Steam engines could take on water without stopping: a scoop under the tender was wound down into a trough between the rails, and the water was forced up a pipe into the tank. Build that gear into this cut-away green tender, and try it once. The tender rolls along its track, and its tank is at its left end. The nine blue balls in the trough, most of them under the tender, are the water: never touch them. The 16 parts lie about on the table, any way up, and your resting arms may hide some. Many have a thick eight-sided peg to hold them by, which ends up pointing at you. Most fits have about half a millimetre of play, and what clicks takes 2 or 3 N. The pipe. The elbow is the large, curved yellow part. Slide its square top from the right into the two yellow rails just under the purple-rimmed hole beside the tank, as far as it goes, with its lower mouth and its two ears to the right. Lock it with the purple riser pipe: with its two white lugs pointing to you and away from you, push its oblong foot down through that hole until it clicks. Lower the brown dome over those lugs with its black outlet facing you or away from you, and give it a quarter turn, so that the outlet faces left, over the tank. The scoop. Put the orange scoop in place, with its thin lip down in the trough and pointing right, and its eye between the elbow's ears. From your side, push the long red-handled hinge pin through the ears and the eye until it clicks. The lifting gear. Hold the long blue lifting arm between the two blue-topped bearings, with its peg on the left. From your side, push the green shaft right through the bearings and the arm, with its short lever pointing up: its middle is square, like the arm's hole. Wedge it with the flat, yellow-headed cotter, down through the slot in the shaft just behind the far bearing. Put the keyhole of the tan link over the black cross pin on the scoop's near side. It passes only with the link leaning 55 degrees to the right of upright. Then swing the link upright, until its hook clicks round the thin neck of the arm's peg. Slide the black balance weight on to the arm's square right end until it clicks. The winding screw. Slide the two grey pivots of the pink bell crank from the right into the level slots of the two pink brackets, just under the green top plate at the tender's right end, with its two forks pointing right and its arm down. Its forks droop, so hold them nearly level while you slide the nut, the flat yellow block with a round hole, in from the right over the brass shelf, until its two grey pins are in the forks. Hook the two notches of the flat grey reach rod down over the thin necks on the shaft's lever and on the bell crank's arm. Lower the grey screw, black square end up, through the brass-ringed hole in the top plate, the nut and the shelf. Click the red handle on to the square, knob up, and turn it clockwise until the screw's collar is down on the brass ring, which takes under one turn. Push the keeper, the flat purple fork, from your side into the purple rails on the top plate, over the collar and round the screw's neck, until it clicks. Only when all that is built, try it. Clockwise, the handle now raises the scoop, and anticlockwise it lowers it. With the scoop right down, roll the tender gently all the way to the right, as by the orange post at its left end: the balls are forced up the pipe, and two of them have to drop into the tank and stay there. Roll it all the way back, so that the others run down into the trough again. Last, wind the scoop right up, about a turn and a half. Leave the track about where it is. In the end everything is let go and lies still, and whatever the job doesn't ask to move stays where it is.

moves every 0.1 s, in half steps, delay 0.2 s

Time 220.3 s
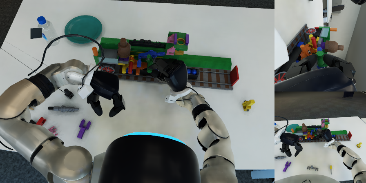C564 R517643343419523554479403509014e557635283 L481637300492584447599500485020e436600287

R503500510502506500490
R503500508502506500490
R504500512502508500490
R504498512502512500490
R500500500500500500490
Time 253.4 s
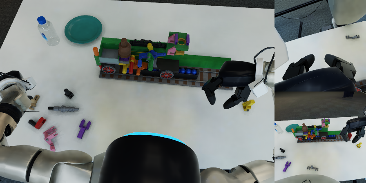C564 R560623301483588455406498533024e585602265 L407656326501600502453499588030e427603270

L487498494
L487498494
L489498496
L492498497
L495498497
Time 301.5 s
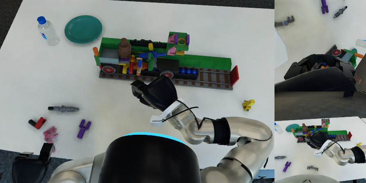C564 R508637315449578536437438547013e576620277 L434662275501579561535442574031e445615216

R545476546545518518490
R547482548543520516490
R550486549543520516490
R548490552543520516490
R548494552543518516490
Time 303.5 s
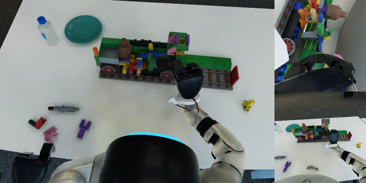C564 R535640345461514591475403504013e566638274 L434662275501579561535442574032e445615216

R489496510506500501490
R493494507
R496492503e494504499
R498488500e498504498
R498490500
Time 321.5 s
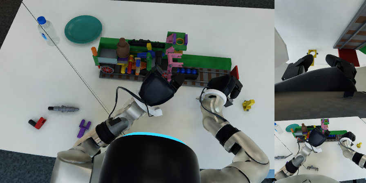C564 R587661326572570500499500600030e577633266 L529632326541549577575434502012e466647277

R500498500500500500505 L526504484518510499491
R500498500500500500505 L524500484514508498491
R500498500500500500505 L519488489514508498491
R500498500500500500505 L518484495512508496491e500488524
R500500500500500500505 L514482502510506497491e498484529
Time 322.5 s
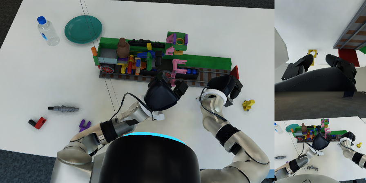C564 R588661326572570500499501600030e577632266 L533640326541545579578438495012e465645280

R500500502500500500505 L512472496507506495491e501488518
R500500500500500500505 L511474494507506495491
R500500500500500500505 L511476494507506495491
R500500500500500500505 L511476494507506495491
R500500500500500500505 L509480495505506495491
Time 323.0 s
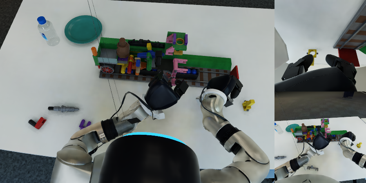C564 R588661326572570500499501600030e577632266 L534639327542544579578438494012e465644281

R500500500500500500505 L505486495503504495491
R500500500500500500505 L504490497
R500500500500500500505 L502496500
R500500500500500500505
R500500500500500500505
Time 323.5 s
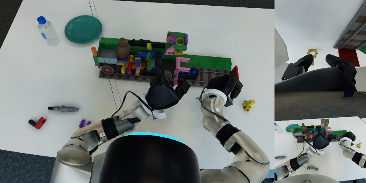C564 R588661326572570500499501600030e577632266 L535637326545541579576436490012e465644282

R500500500500500500505
R500500500500500500505
R500500500500500500505 L501500506
R500500500500500500505 L502500512
R500500500500500500505 L500502514
R500500500500500500505 L500502516
R500500500500500500505 L501502518
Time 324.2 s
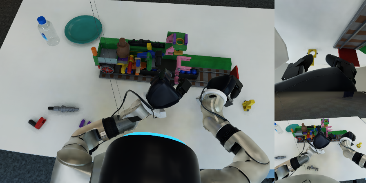C564 R588661326572570500499501600030e577632266 L535637327545541579576436490012e466643283

R500500500500500500505 L500502516e500488516
R500500500500500500505 L499502518e498486516
R500500500500500500505 L500504516496500503491
R500500500500500500505 L498506516
R500500500500500500505 L498504516
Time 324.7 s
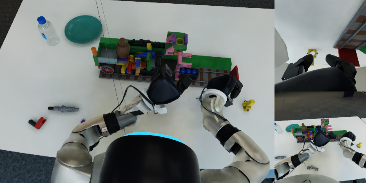C564 R588661326572570500499501600030e577632266 L536636331546541579576436490012e466641286

R500500500500500500505 L497504521
R500500500500500500505 L497502521
R500500500500500500505 L499502518
R500500500500500500505 L501500518
R500500500500500500505 L501500518
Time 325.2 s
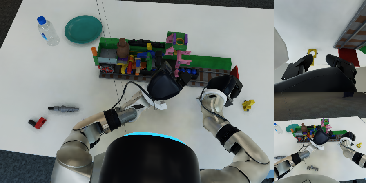C564 R588661326572570500499501600030e577632266 L536637334545542578576436490012e467640288

R500500500500500500505 L499500518
R500500500500500500505 L499500520
R500500500500500500505 L499500518
R500500500500500500505 L499500518
R500500500500500500505 L497500521
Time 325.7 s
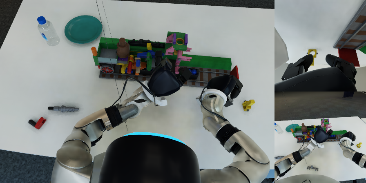C564 R588661326572570500499501600030e577632266 L537637337545542579576436490012e469639289

R500500500500500500505 L499500518
R500500500500500500505 L499500520
R500500500500500500505 L499500520
R500500500500500500505 L497500519
R500500500500500500505 L492502517499498506491
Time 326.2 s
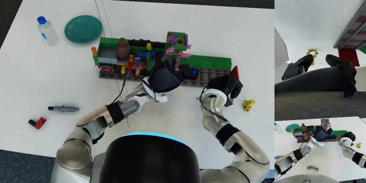C564 R588661326572570500499501600030e577632266 L537637340545542579576436490012e470638290

R500500500500500500505 L492502517501498510491
R500500500500500500505 L494502515501500510491
R500500500500500500505 L492504513499498508491
R500500500500500500505 L493502507
R500500500500500500505 L495500505
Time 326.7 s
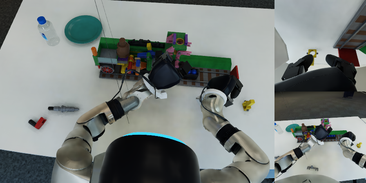C564 R588661326572570500499501600030e577632266 L537637342544544578579440489012e470636292

R500500500500500500505 L497498505
R500500500500500500505 L497498505
R500500500500500500505 L497498505
R500500500500500500505 L496500503
R500500500500500500505 L498500502
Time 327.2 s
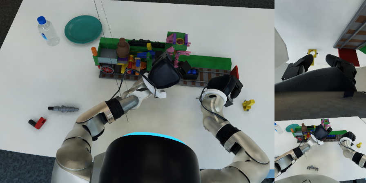C564 R588661326572570500499501600030e577632266 L536637343543544578580440490012e470636292

R500500500500500500505
R500500500500500500505
R500500500500500500505
R500500500500500500505 L496500503501498506491
R500500500500500500505 L490500503502498512491
R500500500500500500505 L492500501502498512491
R500500500500500500505 L496500499501500510491
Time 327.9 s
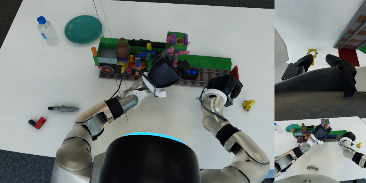C564 R588661326572570500499501600030e577632266 L535637344541546579581443491012e469636292

R500500500500500500505 L498500498503500506491
R500500500500500500505
R500500500500500500505
R500500500500500500505
R500500500500500500505
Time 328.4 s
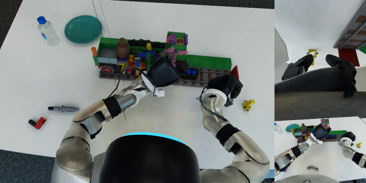C564 R588661326572570500499501600030e577632266 L534637344539547579584446491012e468635293

R500500500500500500505
R500500500500500500505
R500500500500500500505
R500500500500500500505 L498500500
R500500500500500500505 L496500501
R500500500500500500505 L494500501
R500500500500500500505 L494502501
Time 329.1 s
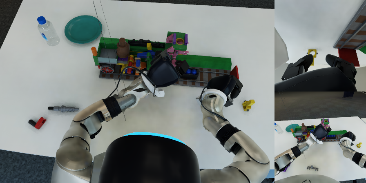C564 R588661326572570500499501600030e577632266 L534637343539547580584446491012e468635293

R500500500500500500505 L494502499
R500500500500500500505 L494502499
R500500500500500500505 L494500499
R500500500500500500505 L494500501
R500500500500500500505 L494500501
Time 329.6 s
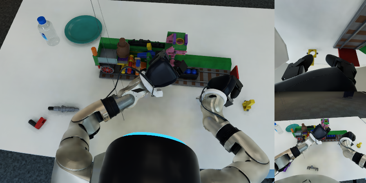C564 R588661326572570500499501600030e577632266 L533637343538546580584447491012e467635293

R500500500500500500505 L500500500500500500491
R500500500500500500505
R500500500500500500505
R500500500500500500505
R500500500500500500505 L506500499
R500500500500500500505 L512500498
R500500500500500500505 L510502501
R500500500500500500505 L508502503
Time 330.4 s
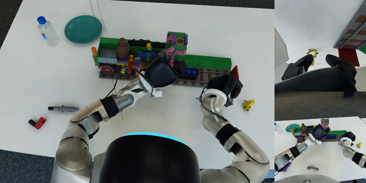C564 R588661326572570500499501600030e577632266 L533637343538546580584447491012e467635293

R500500500500500500505 L508502503502496500491
R500500500500500500505 L505500503
R500500500500500500505 L499500504
R500500500500500500505 L496502503
R500500500500500500505 L494502503
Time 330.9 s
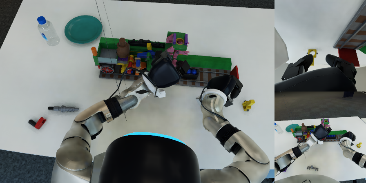C564 R588661326572570500499501600030e577632266 L535637343537546581584446491012e469635293

R500500500500500500505 L494502501
R500500500500500500505 L494502501
R500500500500500500505
R500500500500500500505
R500500500500500500505
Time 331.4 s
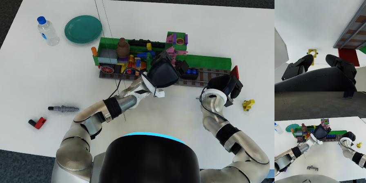C564 R588661326572570500499501600030e577632266 L534637344537546581584447492012e468635293

R500500500500500500505
R500500500500500500505 L498500500
R500500500500500500505 L496500499
R500500500500500500505 L494498499
R500500500500500500505 L494498501
R500500500500500500505 L496500501
R500500500500500500505 L494502501
R500500500500500500505 L494500501
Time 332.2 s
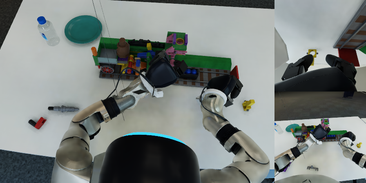C564 R588661326572570500499501600030e577632266 L533637344537545581584447491012e467635292

R500500500500500500505 L494500501
R500500500500500500505 L496500501
R500500500500500500505 L496500501
R500500500500500500505
R500500500500500500505 L498500500
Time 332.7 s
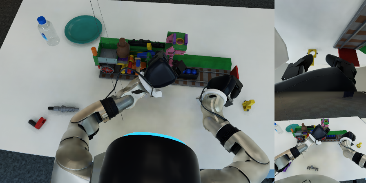C564 R588661326572570500499501600030e577632266 L532637344537545581584447491012e466635292

R500500500500500500505
R500500500500500500505
R500500500500500500505
R500500500500500500505
R498500500500500500505 L492502501502496500491
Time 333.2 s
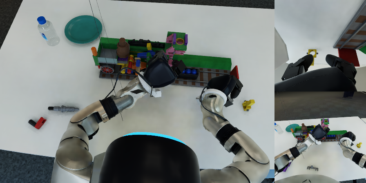C564 R588661326572570500499501600030e577632266 L532637344537545581584447491012e466635292

R500500500500500500505 L486500502502494500491
R500500500500500500505 L488498502502494500491
R500500500500500500505 L492498501
R500500500500500500505 L494500501
R500500500500500500505 L492500501
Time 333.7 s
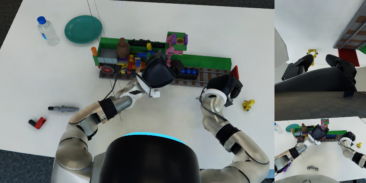C564 R588661326572570500499501600030e577632266 L530637344536546582584446494012e465636292

R500500500500500500505 L492500501
R500500500500500500505 L492500501
R500500500500500500505 L492500501
R500500500500500500505 L494500501
R500500500500500500505 L494500501
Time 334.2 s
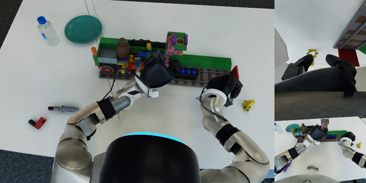C564 R588661326572570500499501600030e577632266 L529637344535545582584446494012e464636291

R500500500500500500505 L496500501
R500500500500500500505 L500500500
R500500500500500500505
R500500500500500500505
R500500500500500500505
R517498491500500500505
R532496483500500500505
R543496476500500502505
R543498476500498502505
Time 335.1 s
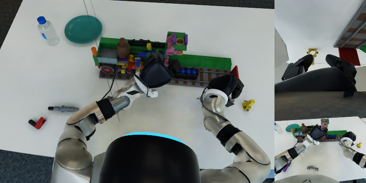C564 R590660325572569500500500600030e578631265 L528637344535545582584446493012e464636291

R545498475500498502505
R541498478500500502505
R528498484
R525506488
R525512490
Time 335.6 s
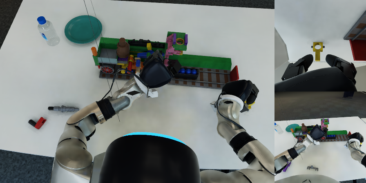C564 R600659320572569501499500600031e582629259 L528637344535545582584447494012e464636291

R527514490
R525512492
R519508493
R517510491
R517512493
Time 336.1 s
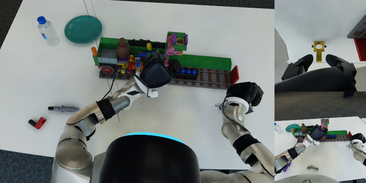C564 R603661319571570501499499600031e583628257 L528637344535545582584447494012e464636291

R519514493
R517516493
R511512494498502500468
R507508495498502500468
R505506495498500500480
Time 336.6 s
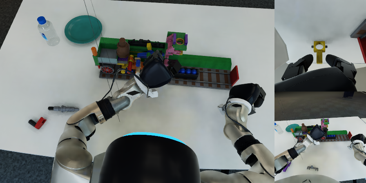C564 R606663319572570501499499600023e583629257 L528637344535545582584447494012e464636291

R503506495498500500490
R503506495498502500490
R503506493498502500490
R503504493
R501504496
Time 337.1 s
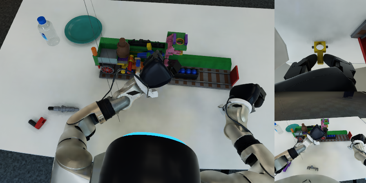C564 R606663319572570501499499600014e583629257 L528637344535545582584447494012e464636291

R501504496
R501504496
R499504496
R499504496
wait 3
R498488500
R498474500
R484462512502500514490
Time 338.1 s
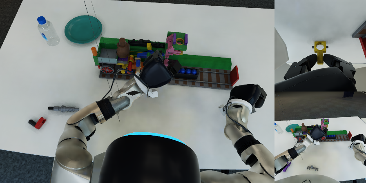C564 R607663318572570500500500600014e583628257 L528637344535545582584447494012e464636291

R468452529508500527490
R457450541509500537490
R454454543510500541490
R454458543510502543490
R452458543510502543490
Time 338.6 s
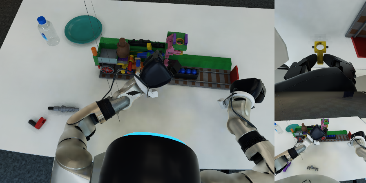C564 R600657322556583498501502600014e584625259 L528637344535545582584447494012e464636291

R452458543510502543490
R453458541510502543490
R455458541510502543490
R455456541510502543490
R456456543510502543490
